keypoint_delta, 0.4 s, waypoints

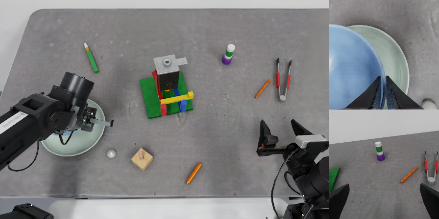R 297 571 254, -13 22 97, 98 16 9, 84. L -217 606 291, -7 90 44, 97 16 -17, 4. Camera 713, 0 89 46, 100 0 0

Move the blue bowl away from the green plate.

R504491499509508504510506497 L508493495499500497508502497
